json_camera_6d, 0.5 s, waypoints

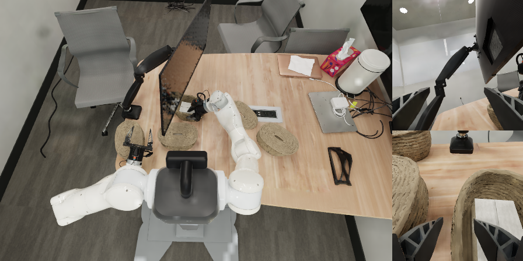R -42 -96 1311, -71 24 66, 12 -88 45, 43. L -281 -3 1122, 21 -97 10, 96 22 19, 79. Camera 1204, 1 -46 -89
{"right": {"position": [-0.042, -0.096, 1.311], "rotation": [-0.692, -0.404, -0.599, 0.122, -0.883, 0.454], "gripper": 0.043}, "left": {"position": [-0.281, -0.003, 1.122], "rotation": [0.210, -0.052, -0.976, 0.955, 0.223, 0.194], "gripper": 0.079}}

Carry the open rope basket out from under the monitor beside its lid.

{"right": {"position": [-0.043, -0.089, 1.326], "rotation": [-0.692, -0.404, -0.598, 0.121, -0.882, 0.455], "gripper": 0.042}, "left": {"position": [-0.281, -0.003, 1.122], "rotation": [0.210, -0.052, -0.976, 0.955, 0.223, 0.194], "gripper": 0.079}}
